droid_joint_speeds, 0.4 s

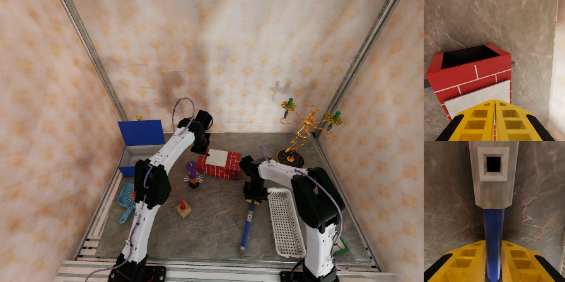R joints 27 116 77 -57 -2 45, 301 -143 18, -10 -2 -100, -31 -95 5, 14. L joints -20 135 133 -65 -3 -97, 504 92 149, 39 -12 -91, 88 -24 40, 0. Camera -86 24 823, 69 3 -72, 4 -100 -1

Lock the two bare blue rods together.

[0.00, 0.00, 0.00, 0.00, 0.00, 0.00, 1.00, 0.05, 0.05, 0.06, -0.03, 0.02, -0.04, 1.00]
